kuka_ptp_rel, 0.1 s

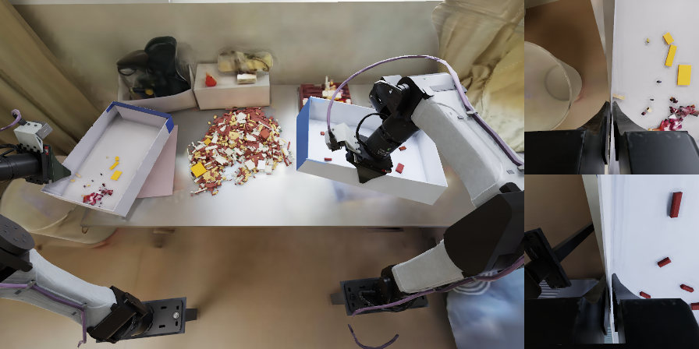R joints 2 95 88 -88 -21 -73, 260 -268 175, -10 36 -93, 96 -23 -19, 4. L joints 40 114 92 -44 36 51, 392 538 114, 63 -24 -74, -32 -95 3, 4. Camera -1 2 719, 48 -4 -88, -9 -100 -1

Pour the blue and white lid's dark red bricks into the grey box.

R: PTP_REL {A1 1.00, A2 -0.24, A3 1.73, A4 -0.34, A5 -1.85, A6 3.38}
R: GRIP(0.0)
L: PTP_REL {A1 -0.44, A2 -0.73, A3 -0.60, A4 -0.10, A5 0.01, A6 0.12}
L: GRIP(0.0)
